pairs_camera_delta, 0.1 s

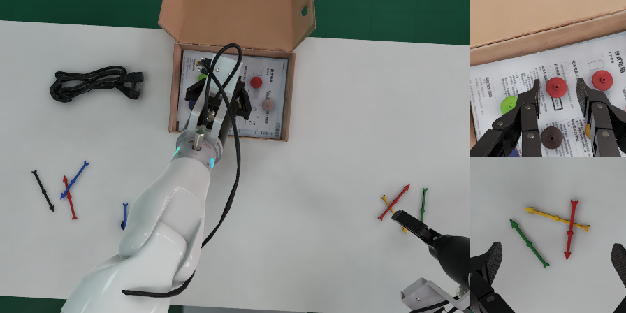R 348 143 749, 1 -8 100, -79 -61 -4, 99. L -11 -154 766, 17 -59 79, 95 30 2, 35. Camera 835, 0 7 -100

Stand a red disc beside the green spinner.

R: position x=+1 y=-8 z=+7 rotation rx=-0.5 ry=-0.5 rz=+0.6 grip=-41 | L: position x=+1 y=-3 z=+6 rotation rx=-0.1 ry=+0.0 rz=+0.1 grip=+1
